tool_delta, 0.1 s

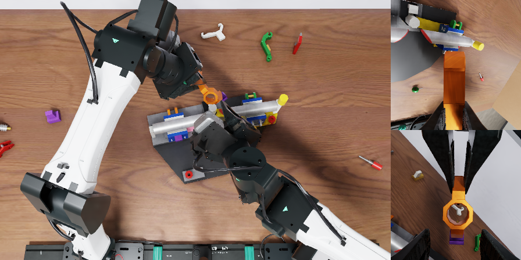R 47 624 251, -33 24 91, 70 -59 41, 42. L 10 624 321, 59 80 14, 70 -59 39, 14. Camera 908, 0 95 32, 100 0 0

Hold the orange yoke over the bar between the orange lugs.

R499501501500500500501 L500500500500500500486
